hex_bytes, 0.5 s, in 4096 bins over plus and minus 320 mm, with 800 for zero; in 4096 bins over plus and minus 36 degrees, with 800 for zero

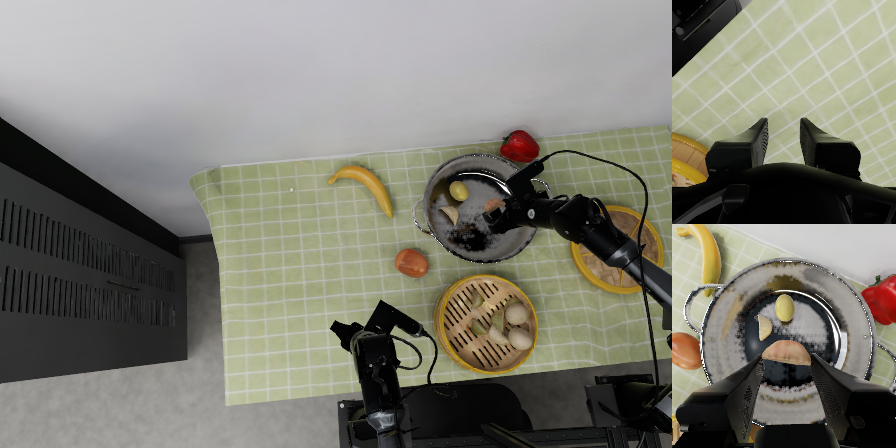R 366 937 286, -25 91 33, 83 3 55, 53. L 57 928 1, -1 100 8, -85 -6 52, 29. Camera 1058, 0 97 26, 100 0 0

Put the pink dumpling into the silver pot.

8148D093D7B77DB86F942800800800800800800B2E
